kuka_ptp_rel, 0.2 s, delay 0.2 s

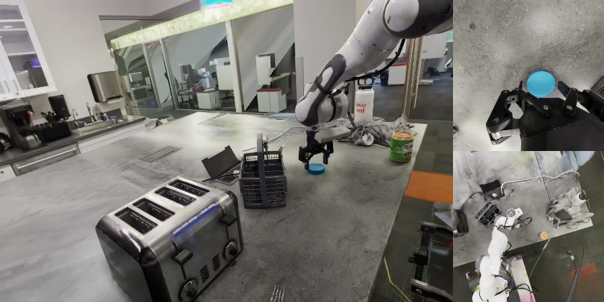R joints -27 46 -5 -95 5 142 -4, 578 -353 19, 0 0 -100, 52 85 0, 88. Camera 228 579 504, 62 -70 -36, -77 -62 -14

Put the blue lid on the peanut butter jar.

PTP_REL {A1 0.01, A2 0.07, A3 0.00, A4 0.02, A5 0.01, A6 0.04, A7 0.01}
